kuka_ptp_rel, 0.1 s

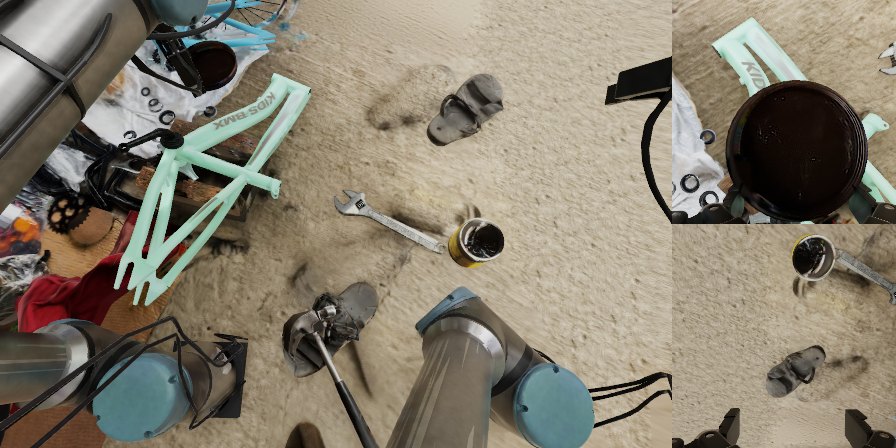R joints 44 -127 111 -95 -70 -40, 374 -362 432, 49 -1 -87, 3 100 1, 88. L joints 74 -88 93 -95 -90 -139, 522 284 304, 0 0 -100, -84 -54 0, 87. Camera 86 7 762, 33 2 -94, 2 -100 -1

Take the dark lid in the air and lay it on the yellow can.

L: PTP_REL {A1 -1.07, A2 0.29, A3 -0.47, A4 0.18, A5 0.00, A6 -1.07}
L: GRIP(76.4)
